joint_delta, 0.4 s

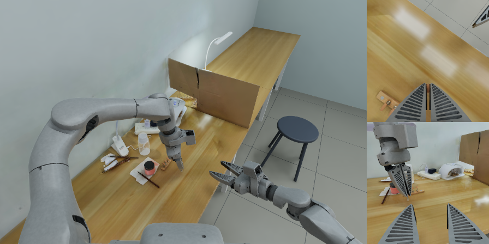R joints -119 -66 29 -132 57 -13 18, 471 -154 116, 67 66 -34, 70 -71 0, 69. L joints -39 25 113 -92 -69 56 -38, 513 6 69, 2 -21 -98, -99 -13 0, 6. Camera -125 1 878, 76 0 -64, 2 -100 2

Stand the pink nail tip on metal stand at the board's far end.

R500500500500500500500502 L558504400609267649776496
